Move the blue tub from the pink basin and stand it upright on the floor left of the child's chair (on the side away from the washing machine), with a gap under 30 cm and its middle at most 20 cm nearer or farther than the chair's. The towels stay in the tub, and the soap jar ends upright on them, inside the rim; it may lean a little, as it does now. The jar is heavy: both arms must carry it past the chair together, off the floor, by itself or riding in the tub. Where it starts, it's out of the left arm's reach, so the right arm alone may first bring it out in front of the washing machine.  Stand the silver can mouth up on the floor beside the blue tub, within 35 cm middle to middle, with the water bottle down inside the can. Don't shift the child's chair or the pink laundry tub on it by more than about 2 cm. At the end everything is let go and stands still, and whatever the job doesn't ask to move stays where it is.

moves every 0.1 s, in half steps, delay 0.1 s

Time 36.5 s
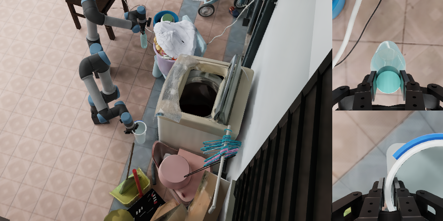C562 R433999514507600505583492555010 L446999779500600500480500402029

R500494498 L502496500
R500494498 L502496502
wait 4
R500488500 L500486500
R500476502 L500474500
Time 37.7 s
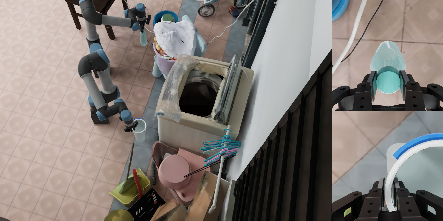C562 R433999518507600504582492557010 L445999780500600500480500402029

R501494606500492498490 L442400529
R503496620500490500490 L434390533
R503500642500488500490 L428382537
R503502652498486498490 L426378539
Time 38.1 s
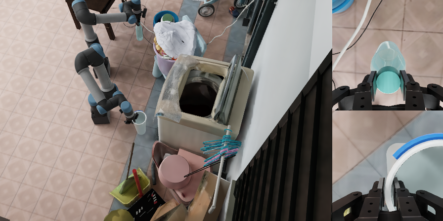C562 R434999538508600504578491562010 L434999786500600500480500402029

R501504660498486498490 L428382537
R501504660498486498490 L428386537
R501502658500486500490 L438402531
R501504658500486498490 L444410529
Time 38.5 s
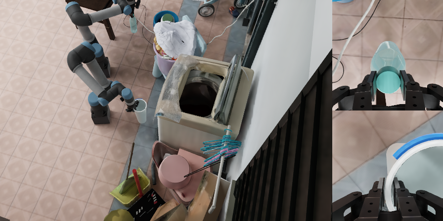C562 R435999566509600503572491568010 L421999792500600500480500402029

R501504658500486500490 L458430520
R499504658498486498490 L464440518
R501502658498486500490 L474460512
R501502658498486498490 L480470510
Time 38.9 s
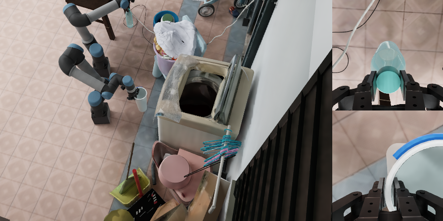C562 R435999594510599503566491574010 L414999796500600500480500402029

R503504658500486500490 L490486504
R501504658498486498490 L496494502
R503502656498486498490
R503500656498486498490
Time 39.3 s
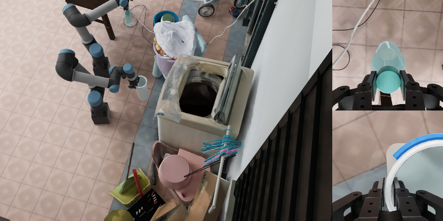C562 R435999623511599503559491580010 L413999796500600500480500402029

R505500656500486500490
R505502656500486500490
R505502658498486500490
R505502658498486498490
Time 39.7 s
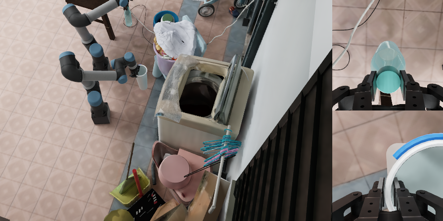C562 R436999650511599504552491585010 L413999796500600500480500402029

R505502658498486498490
R505502656500486498490
R505502656500486500490
R507502658500486500490
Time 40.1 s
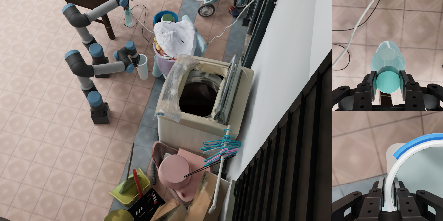C562 R438999678511599505544491589010 L413999796500600500480500402029

R507504658500486502490
R507504656500486502490
R507506656500486502490
R507506656500486502490
